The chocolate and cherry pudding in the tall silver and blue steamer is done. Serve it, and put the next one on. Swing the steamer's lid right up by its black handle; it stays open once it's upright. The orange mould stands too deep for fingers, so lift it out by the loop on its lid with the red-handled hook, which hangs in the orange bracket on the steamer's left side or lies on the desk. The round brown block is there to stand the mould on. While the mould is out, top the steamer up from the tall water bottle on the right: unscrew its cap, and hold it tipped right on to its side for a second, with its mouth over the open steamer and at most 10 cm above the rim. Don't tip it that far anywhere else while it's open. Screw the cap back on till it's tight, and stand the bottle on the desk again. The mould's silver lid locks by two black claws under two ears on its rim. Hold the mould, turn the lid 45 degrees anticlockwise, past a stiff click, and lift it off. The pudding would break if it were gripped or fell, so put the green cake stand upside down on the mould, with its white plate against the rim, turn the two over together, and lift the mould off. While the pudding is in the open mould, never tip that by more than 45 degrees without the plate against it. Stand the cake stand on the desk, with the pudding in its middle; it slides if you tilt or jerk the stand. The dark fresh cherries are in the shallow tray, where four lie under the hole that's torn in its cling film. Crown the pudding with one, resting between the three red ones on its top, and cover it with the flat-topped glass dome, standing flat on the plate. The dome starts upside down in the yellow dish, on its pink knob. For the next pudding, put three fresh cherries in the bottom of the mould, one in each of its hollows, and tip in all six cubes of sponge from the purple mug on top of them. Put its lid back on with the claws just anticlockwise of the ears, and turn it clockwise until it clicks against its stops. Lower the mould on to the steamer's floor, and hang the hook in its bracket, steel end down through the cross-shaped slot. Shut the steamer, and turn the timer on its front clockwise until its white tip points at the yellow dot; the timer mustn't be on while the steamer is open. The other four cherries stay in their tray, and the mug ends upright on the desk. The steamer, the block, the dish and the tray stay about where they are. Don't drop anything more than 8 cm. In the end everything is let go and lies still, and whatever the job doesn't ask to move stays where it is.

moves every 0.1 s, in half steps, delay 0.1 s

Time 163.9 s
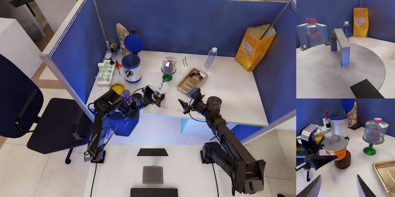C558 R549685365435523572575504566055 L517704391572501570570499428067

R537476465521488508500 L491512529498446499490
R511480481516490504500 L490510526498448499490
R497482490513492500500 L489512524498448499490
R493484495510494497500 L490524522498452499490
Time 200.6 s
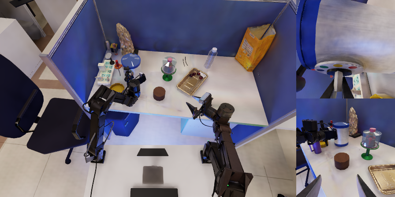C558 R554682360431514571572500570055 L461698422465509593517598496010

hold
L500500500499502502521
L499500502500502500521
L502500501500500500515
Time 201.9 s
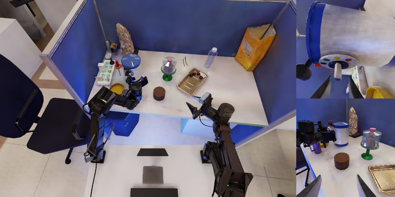C558 R554682360431514571572500570055 L466697415467509594516599496029

L558476447
L533486468
L507492488
L492496499
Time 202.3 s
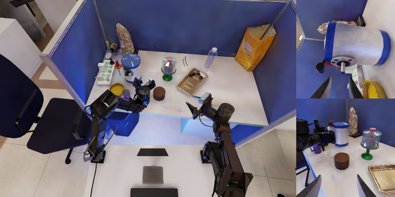C558 R554682360431514571572500570055 L476694407468509594516599496029

L491496501
L496496499
L496496499
L496498500
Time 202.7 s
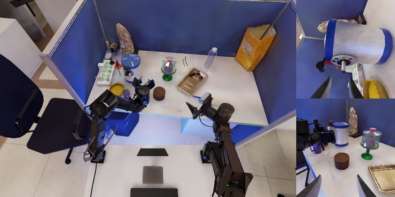C558 R554682360431514571572500570055 L475694407466509594516599497029

hold
hold
hold
hold
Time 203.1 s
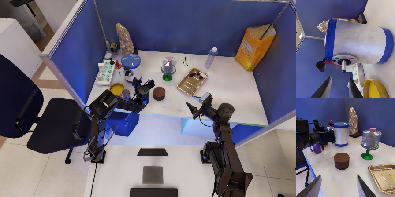C558 R554682360431514571572500570055 L475694407466509594516599497029

hold
hold
hold
hold
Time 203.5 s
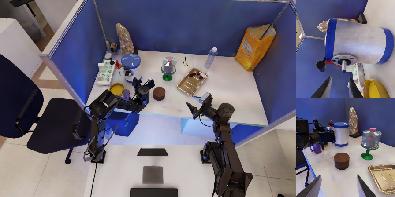C558 R554682360431514571572500570055 L475693407466509594516599497029

hold
hold
hold
hold
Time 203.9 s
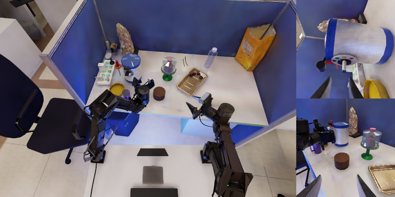C558 R554682360431514571572500570055 L475693407466509594516599497029

hold
hold
hold
hold
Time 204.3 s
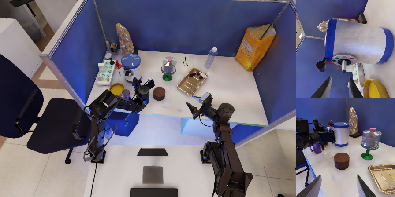C558 R554682360431514571572500570055 L475694407466509594516599497029

done
